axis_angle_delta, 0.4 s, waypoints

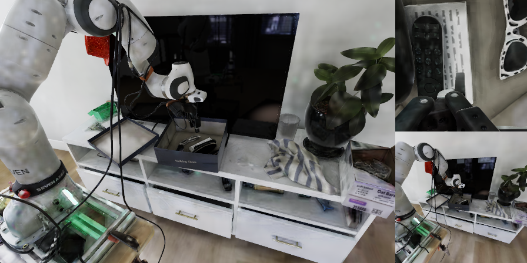R 611 -158 111, 5 -8 -100, 56 83 -4, 56. Camera -148 -642 714, 70 43 -57, 49 -87 -6

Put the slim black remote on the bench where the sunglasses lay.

position: 2.3 -9.5 -0.6; rotation: 0.20 0.72 -0.67 3.3; gripper: 5.2
